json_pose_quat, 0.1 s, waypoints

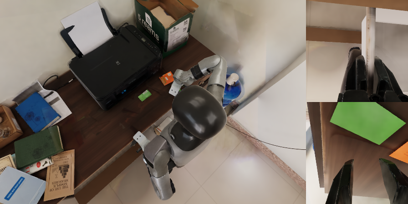R 253 -233 45, 14 -36 -92, 92 39 -1, 32. L 113 130 -65, 46 -2 -89, 14 -99 9, 6. Camera -69 200 896, 34 -25 -91, -58 -81 0
{"right": {"position": [0.253, -0.233, 0.045], "rotation": [0.158, 0.542, 0.817, -0.113], "gripper": 0.032}, "left": {"position": [0.113, 0.130, -0.065], "rotation": [0.028, 0.968, 0.078, 0.235], "gripper": 0.006}}

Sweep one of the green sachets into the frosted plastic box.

{"right": {"position": [0.255, -0.249, 0.045], "rotation": [0.169, 0.561, 0.801, -0.123]}, "left": {"rotation": [0.031, 0.968, 0.082, 0.234], "gripper": 0.000}}
